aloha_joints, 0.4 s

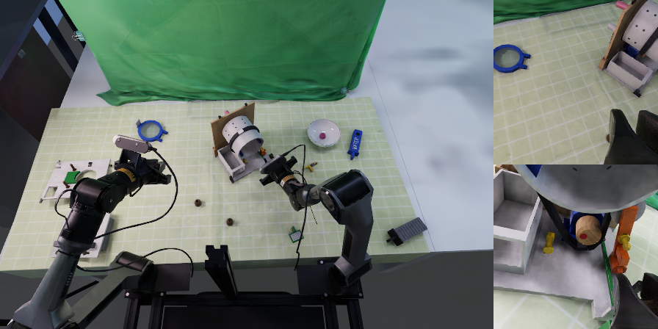R joints 29 112 -32 2 -58 -19, 381 -90 52, 84 39 -38, 51 -81 30, 16. L joints -20 46 -56 1 56 -2, 227 223 285, 68 -25 -69, -31 -95 4, 15. Camera -136 -10 934, 49 0 -87, 1 -100 0
[-0.343, 0.810, -0.982, 0.019, 0.971, -0.028, 0.16, 0.514, 1.947, -0.565, 0.034, -1.018, -0.332, 0.16]

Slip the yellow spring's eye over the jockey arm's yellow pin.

[-0.343, 0.810, -0.982, 0.019, 0.971, -0.028, 0.15, 0.294, 1.712, -0.460, -0.260, -0.923, -0.140, 0.24]
